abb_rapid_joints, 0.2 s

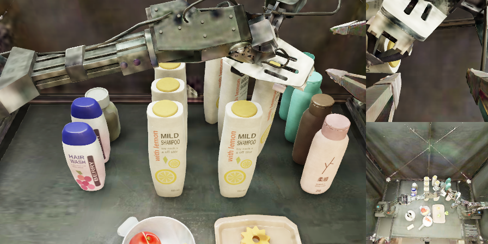R joints 5 -55 55 -75 46 -3, 130 -216 323, 64 75 -20, 22 8 97, 52. L joints 8 42 -51 35 68 -49, 210 -152 230, 61 -40 -68, 58 81 5, 37. Camera -303 -12 577, 75 2 -66, 1 -100 -1
T_ROB_R: MoveAbsJ [4.7,-55.3,55.4,-74.6,46.0,-3.2], vmax, fine, tool0;
T_ROB_R: g_MoveTo 52.1;
T_ROB_L: MoveAbsJ [8.5,41.9,-51.2,35.5,67.9,-49.4], vmax, fine, tool0;
T_ROB_L: g_MoveTo 37.0;

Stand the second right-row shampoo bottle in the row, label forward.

T_ROB_R: MoveAbsJ [4.1,-54.9,55.2,-74.8,45.3,-3.1], vmax, fine, tool0;
T_ROB_R: g_MoveTo 52.2;
T_ROB_L: MoveAbsJ [7.8,37.3,-54.0,35.2,68.6,-42.4], vmax, fine, tool0;
T_ROB_L: g_MoveTo 0.0;
